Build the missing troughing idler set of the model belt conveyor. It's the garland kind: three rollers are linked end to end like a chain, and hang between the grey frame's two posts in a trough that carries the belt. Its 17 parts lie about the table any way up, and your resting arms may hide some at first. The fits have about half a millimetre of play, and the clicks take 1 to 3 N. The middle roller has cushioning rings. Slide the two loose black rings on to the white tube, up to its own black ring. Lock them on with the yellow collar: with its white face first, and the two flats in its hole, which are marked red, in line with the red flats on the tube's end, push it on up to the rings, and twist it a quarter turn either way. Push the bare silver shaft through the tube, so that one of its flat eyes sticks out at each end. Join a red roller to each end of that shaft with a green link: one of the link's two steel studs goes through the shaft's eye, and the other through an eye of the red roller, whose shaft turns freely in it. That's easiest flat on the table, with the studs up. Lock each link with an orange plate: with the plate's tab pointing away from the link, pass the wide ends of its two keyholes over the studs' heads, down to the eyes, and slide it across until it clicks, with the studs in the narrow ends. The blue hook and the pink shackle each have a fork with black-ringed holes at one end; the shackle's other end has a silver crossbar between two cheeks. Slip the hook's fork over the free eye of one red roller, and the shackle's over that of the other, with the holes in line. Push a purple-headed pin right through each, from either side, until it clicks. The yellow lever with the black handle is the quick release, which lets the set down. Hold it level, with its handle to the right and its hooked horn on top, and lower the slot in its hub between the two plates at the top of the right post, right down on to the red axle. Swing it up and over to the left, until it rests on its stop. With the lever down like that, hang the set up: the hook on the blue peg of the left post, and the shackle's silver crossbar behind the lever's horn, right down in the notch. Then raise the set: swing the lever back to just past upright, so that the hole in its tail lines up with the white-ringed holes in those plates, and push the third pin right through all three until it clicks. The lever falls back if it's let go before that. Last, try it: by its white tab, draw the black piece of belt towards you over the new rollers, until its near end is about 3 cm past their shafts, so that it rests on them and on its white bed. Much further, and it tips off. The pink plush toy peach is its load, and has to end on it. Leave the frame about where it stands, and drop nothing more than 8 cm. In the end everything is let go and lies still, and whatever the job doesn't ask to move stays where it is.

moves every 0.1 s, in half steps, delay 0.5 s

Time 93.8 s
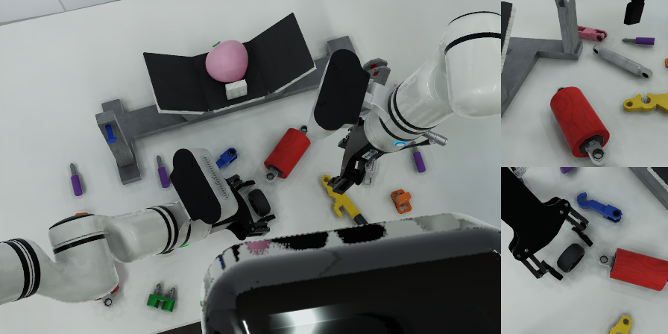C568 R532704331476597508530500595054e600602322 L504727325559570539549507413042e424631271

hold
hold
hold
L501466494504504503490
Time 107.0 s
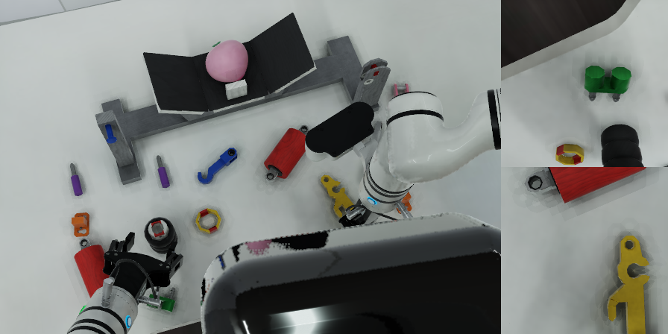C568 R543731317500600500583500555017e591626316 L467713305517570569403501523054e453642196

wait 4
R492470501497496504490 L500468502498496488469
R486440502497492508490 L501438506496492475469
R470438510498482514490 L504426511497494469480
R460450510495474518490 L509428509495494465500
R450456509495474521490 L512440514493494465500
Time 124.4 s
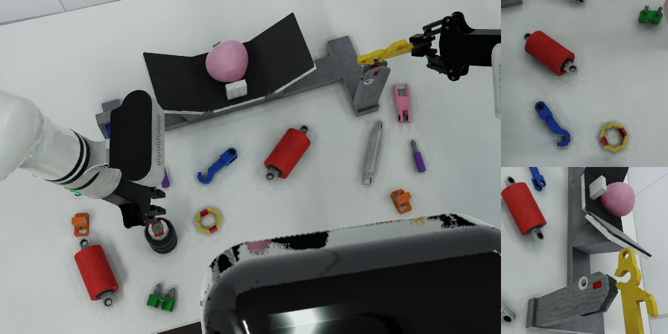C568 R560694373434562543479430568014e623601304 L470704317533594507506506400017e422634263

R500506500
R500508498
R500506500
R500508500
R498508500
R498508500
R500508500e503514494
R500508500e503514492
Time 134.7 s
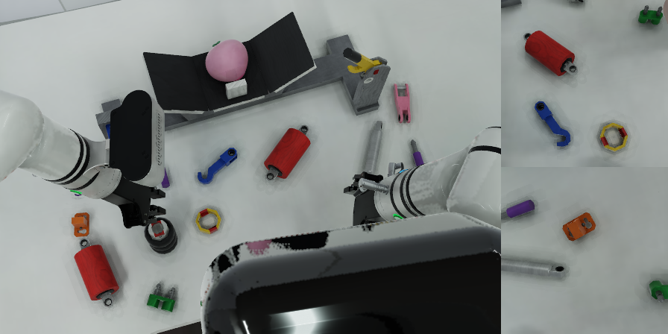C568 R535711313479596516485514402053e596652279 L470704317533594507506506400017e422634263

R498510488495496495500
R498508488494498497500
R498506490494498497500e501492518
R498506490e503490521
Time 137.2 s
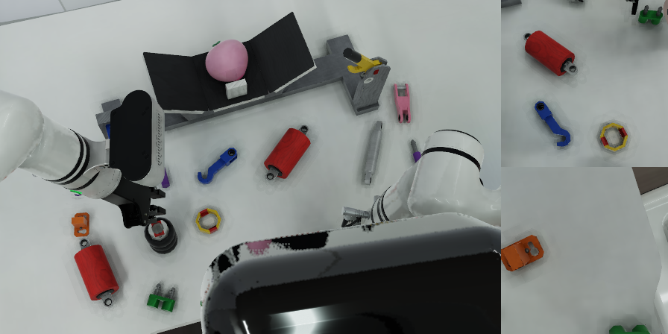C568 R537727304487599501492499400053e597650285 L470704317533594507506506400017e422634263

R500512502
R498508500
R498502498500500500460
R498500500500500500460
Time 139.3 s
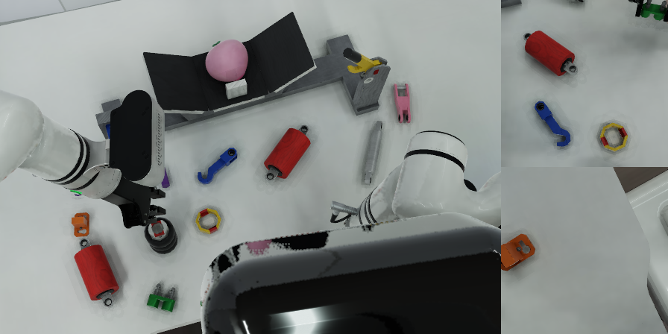C568 R531723305488599502474499403038e590651287 L470704317533594507506506400017e422634263

R445494502502534500490e452490525
R447496502500534500490e455484534
R448496508502530500490
R449498504502532502490
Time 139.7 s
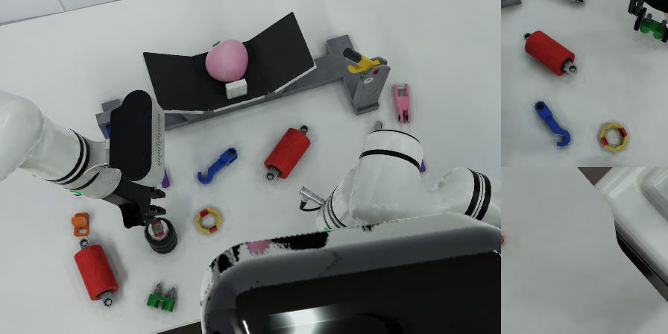C568 R522721306491599505448500414038e579652290 L470704317533594507506506400017e422634263

R447500502502532502490
R449502504502532502490e456462548
R447502506504532503490
R454504509504530501490
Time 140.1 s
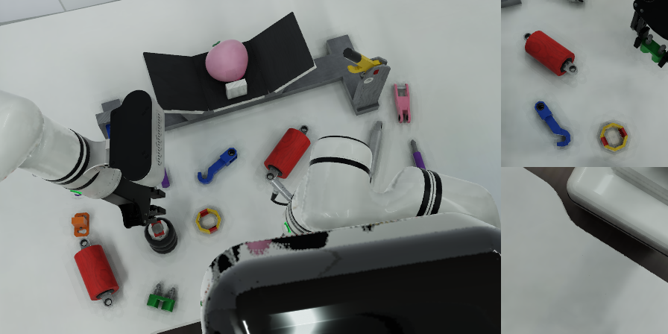C568 R512721307493599508427500431038e569650293 L470704317533594507506506400017e422634263

R459506504502524500490
R465504503502518502490
R477510503502510502490
R488514502e486480514
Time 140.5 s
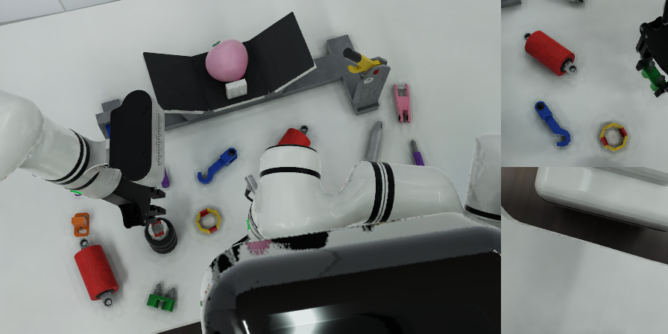C568 R502722308495599511411500454038e560645299 L470704317533594507506506400017e422634263

R494514501500502500490e488482512
R493510505502504500490
R495508503
R494508499
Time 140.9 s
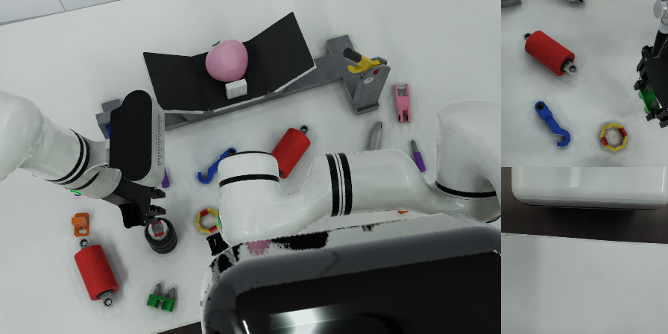C568 R496724308496599512405500468038e552639303 L470704317533594507506506400017e422634263

R496510501500502500490e488478514
R494510499e487474516
R495502505
hold
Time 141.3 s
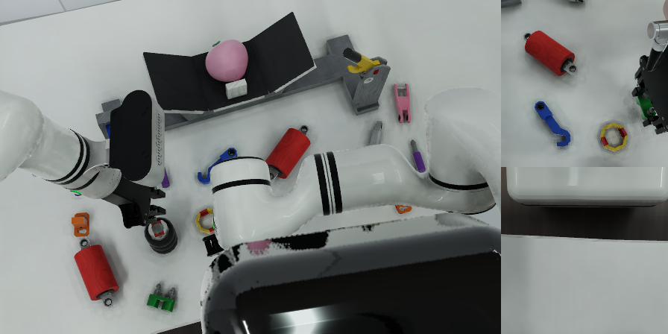C568 R495727309496599512405500470038e550636305 L470704317533594507506506400017e422634263

hold
hold
hold
R498504502
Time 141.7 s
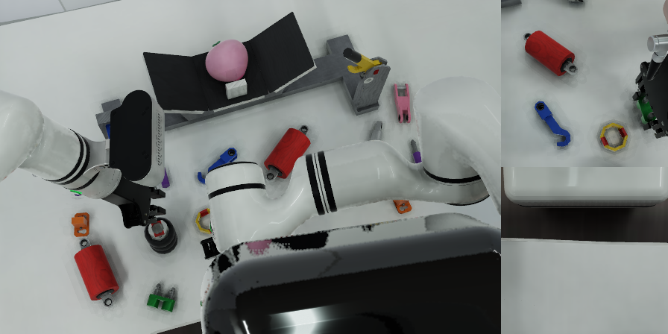C568 R494728308496599512405500470038e549634306 L470704317533594507506506400017e422634263

R498508502
R500510500500502500490
R500508498e493486509
R500508498e492480513
R497502504
R500500500
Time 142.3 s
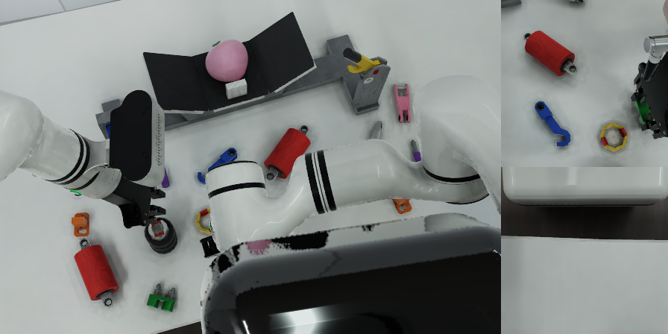C568 R494729309496599513404500471038e548633306 L470704317533594507506506400017e422634263

R500500500
hold
hold
hold
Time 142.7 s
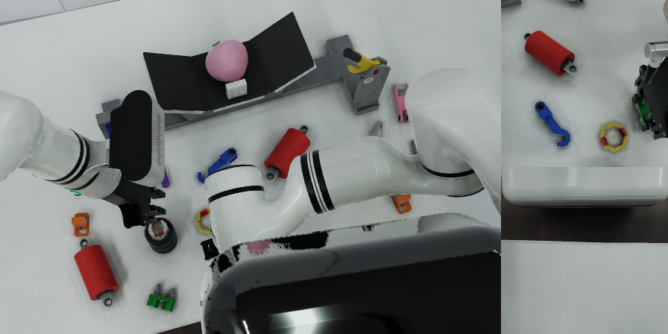C568 R494730308496599512404500471038e547632307 L470704317533594507506506400017e422634263

hold
R500500500500500500514
R500500500500500500511
R500500500500500500509
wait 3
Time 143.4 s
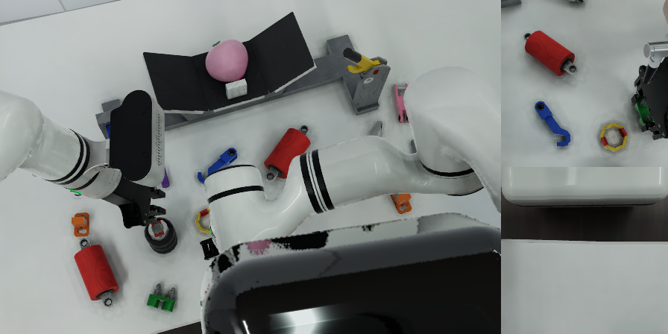C568 R494730308496599513404500472039e547631307 L470704317533594507506506400017e422634263

R500486498 L498502486493486503536
R501472496 L498506471489472504536
R502462498 L497508463489472506523
R504460499e498466524 L495510463489470506506
R524460514e517462537 L495510465489470506500
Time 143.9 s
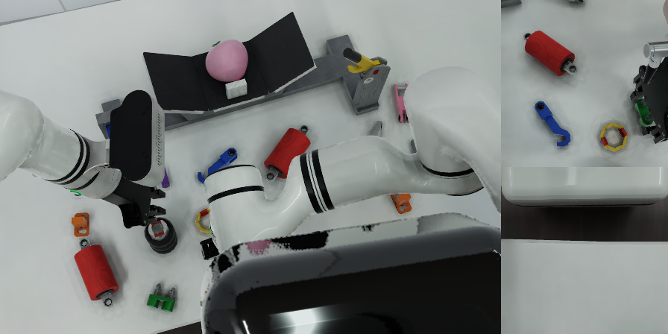C568 R494730308496599513404500472048e547631308 L470704317533594507506506400017e422635263

R542458533 L495510463489470508500
R556462543 L499510469491474507500
R557464539 L498510473493478505500
R551468536 L498508475493480505500
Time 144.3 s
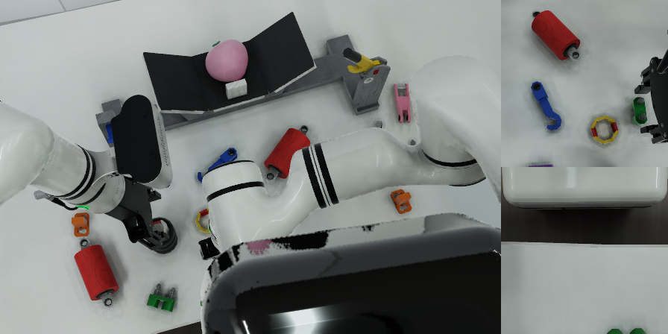C568 R494724307496599512404500472048e549628311 L470705311528596507528499404052e422637260

R555472539 L498510475493480505500
R559472537 L498510475495478505500
R557474537 L498510475495480505500e519520483
R557478537 L500510476495480505500e521520483
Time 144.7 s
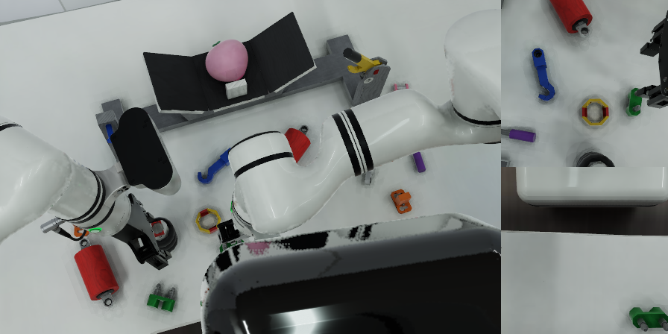C568 R503715312496599512404500471048e556622318 L469707304522597505548494412053e424640257

R561480537 L502512476495476505500
R557482537 L500512476495480505500
R559486537 L498512475495480505500
R561488537 L498512475495478505500
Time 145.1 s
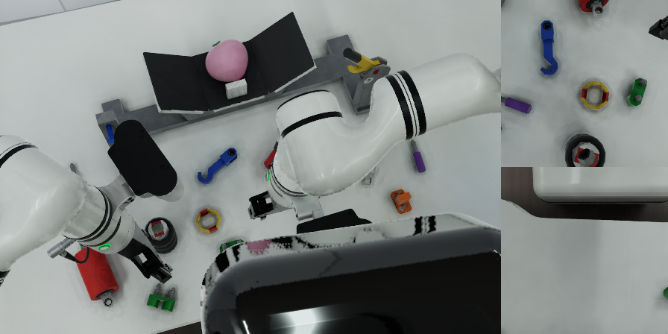C568 R514709319496599513404500471048e568617322 L468709299517598504561493421053e426643254

R561490535 L499512478495478503500
R534494519 L500516474495474505500
R511498506e513506496 L497520465495470507500
Re505510497 L499520465495472507500
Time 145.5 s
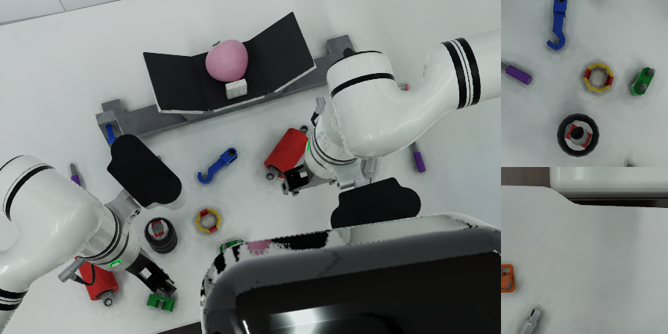C568 R525705327496599513404500470048e579613324 L468711294512599503574493433053e430646250

R505502497 L498518471497476508500
L501514480499480506500
L500508488498488502500e490496497
L500506490498492502500e486492502
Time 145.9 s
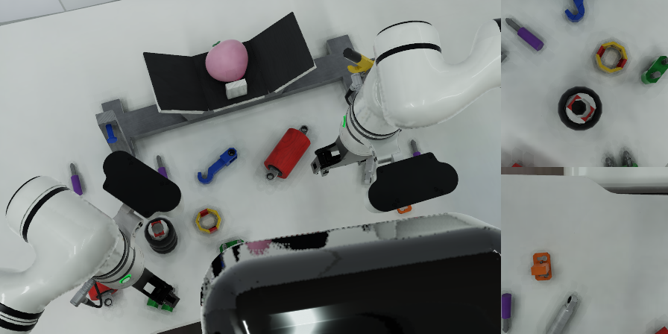C568 R532704331496599513404500472048e587611324 L467714289508600502586494449053e433649246

L495506491499492504500
L497506491499490504500
L499506492500490502500
L500508490500492502500
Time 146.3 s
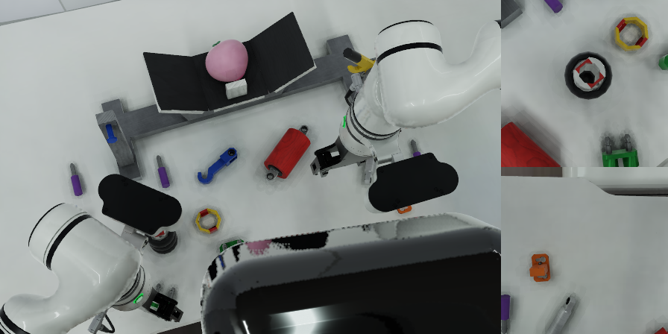C568 R532704331496599512404500472048e588612323 L468717284504600501593496463053e436651242

L500508490500492502500e490496499
L501506492500492502500e490494502
L496502497
hold
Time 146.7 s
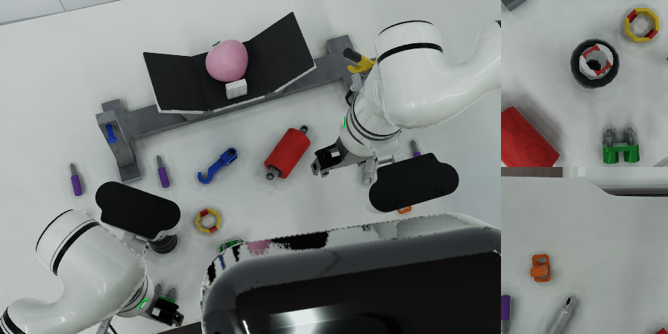C568 R533704331496599512404500472048e588612323 L467718282502600500595499469053e435650242

hold
hold
hold
hold
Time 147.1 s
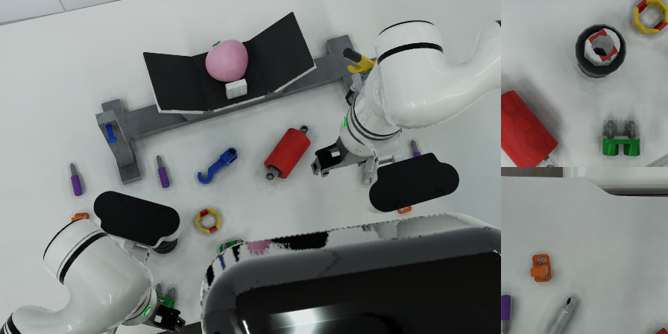C568 R533704331496599513404500472048e588612323 L467720280500600500596500474053e434650242

L505514519
L509524534
L513522536
L511512524
L506516513
L503520507e491494509
L504520503e489492508
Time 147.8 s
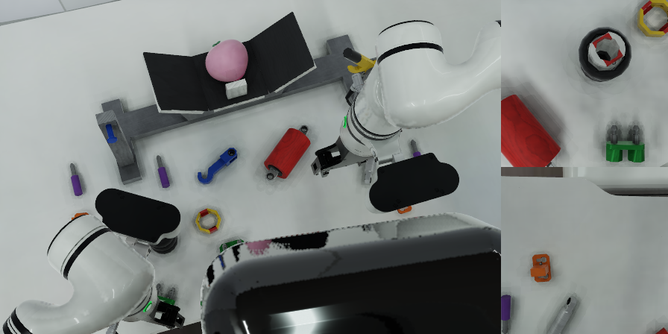C568 R533704331496599513404500472048e588612323 L467722284500600500596500474053e435650243

L500516502
L500512500
L500512500
L502512500
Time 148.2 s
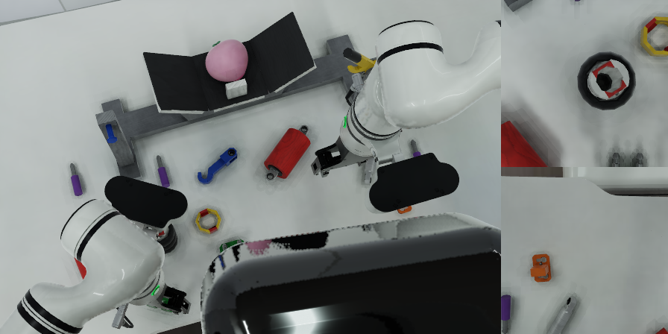C568 R533704331496599513404500472048e588612323 L469726287500600500597500474053e436650246

L502510500e493494507
L502510500e491494509
L498508500
L500504498498500500460
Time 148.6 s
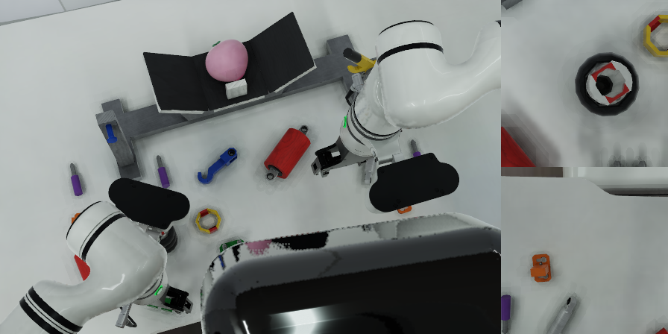C568 R533704331496599513404500472048e588612323 L468729288500600500596500474053e435650247

L500500498500498500460
L502500498500500500461
L500502498498500500464
L500500498498500500463
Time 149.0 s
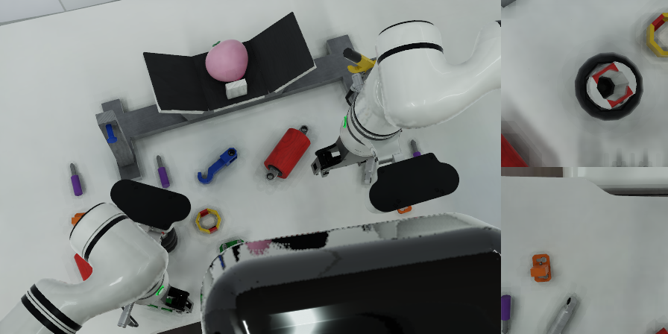C568 R533704331496599513404500472048e588612323 L469731288500600500596500473053e434649248

L502500498500500498463
hold
hold
hold
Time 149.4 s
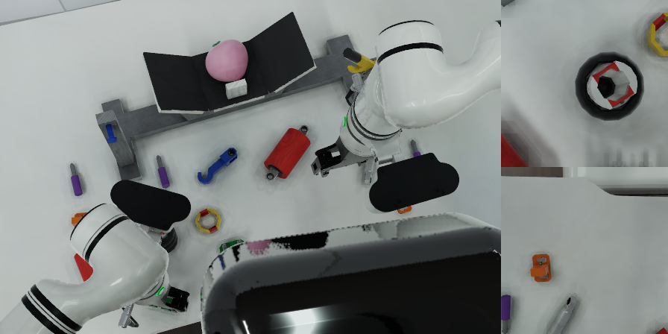C568 R533704331496599513404500472048e588612323 L468731288500600500597500474038e434649248

hold
L502470500
L502440502502500498490
L499448504
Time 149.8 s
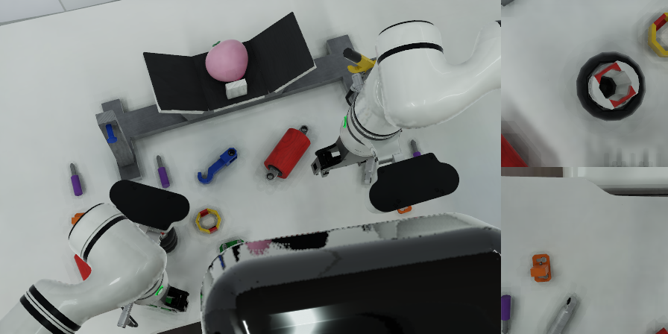C568 R533704331496599513404500472048e588612323 L468731288500600500597500474038e434649248

L499450506509502497490
L502438510513502494490
L500434510513502494490
L499458506509502497490
L504464517517504492490
